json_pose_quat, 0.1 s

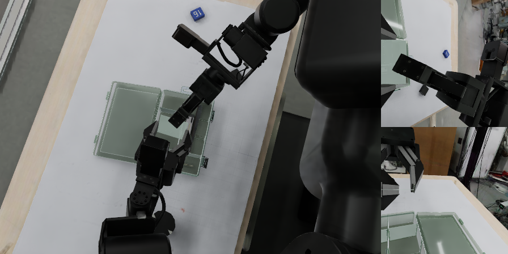R 271 -3 165, 45 77 -46, -1 -51 -86, 1. L 278 27 158, 0 -87 -50, -100 0 0, 60. Camera 176 216 1103, 7 -22 -97, -96 -29 0
{"right": {"position": [0.271, -0.003, 0.165], "rotation": [0.482, -0.846, 0.116, -0.197], "gripper": 0.001}, "left": {"position": [0.278, 0.027, 0.158], "rotation": [0.353, 0.612, -0.613, 0.353], "gripper": 0.060}}

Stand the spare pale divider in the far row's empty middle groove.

{"right": {"position": [0.272, -0.003, 0.166], "gripper": 0.000}, "left": {"rotation": [0.353, 0.611, -0.613, 0.354], "gripper": 0.085}}
